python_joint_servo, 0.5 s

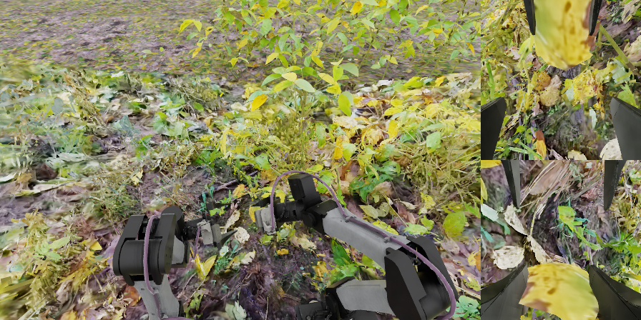R joints 18 67 38 -11 -47 -80, 275 -37 282, 27 85 -45, 74 11 67, 51. L joints -6 98 20 79 76 40, 287 41 261, 14 -99 1, -75 -11 -65, 86. Camera -197 80 987, 71 -10 -69, -14 -99 0
right.servo_j([0.313, 1.178, 0.663, -0.193, -0.814, -1.394])
right.gripper.move(0.051)
left.servo_j([-0.107, 1.710, 0.352, 1.380, 1.324, 0.693])
left.gripper.move(0.086)

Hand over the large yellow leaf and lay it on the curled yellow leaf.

right.servo_j([0.313, 1.178, 0.671, -0.202, -0.829, -1.400])
right.gripper.move(0.044)
left.gripper.move(0.087)
